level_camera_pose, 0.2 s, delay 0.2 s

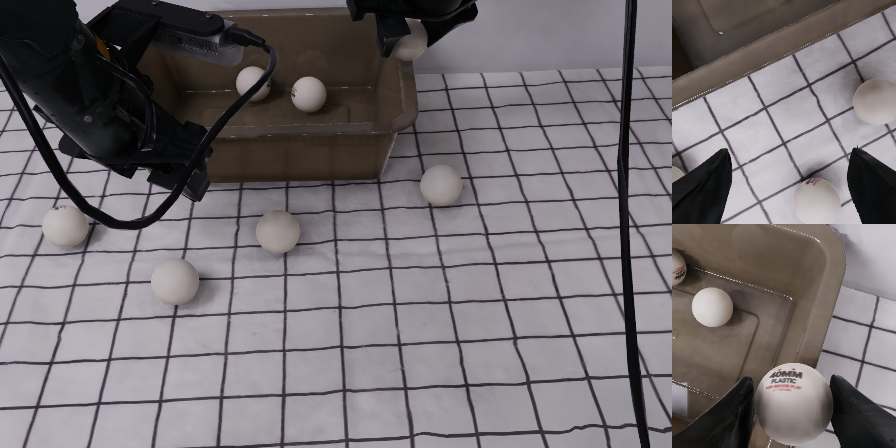R 59 317 549, -18 87 45, 94 2 33, 39. L -154 342 387, 16 93 33, 90 0 -44, 63. Camera 443, -2 73 69, 100 3 0
R515579387482587545594502533039 L461586347516593533590500456063

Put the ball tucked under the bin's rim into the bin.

R497583389477584549591501541034 L461589339516594530589500454064
